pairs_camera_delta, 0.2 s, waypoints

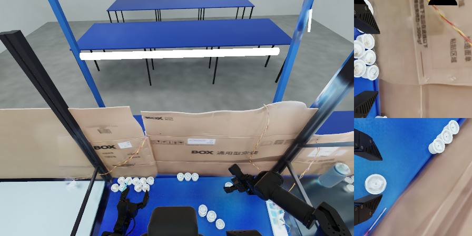R 334 430 1109, -26 39 89, 76 -48 43, 71. L -236 430 1071, 16 -51 85, 99 10 -12, 108. Camera 1188, -3 -69 -72

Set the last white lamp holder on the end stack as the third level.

R: position x=+4 y=+1 z=+7 rotation rx=-0.1 ry=+0.0 rz=+0.1 grip=+1
